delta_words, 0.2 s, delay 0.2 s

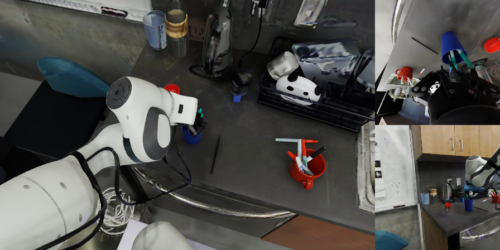R 24 702 424, 50 81 30, -45 -6 89, 32. Camera 836, -2 86 50, 100 2 0

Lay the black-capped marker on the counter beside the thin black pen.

R left 20 up 73 near 12 tipaway 0 close 1
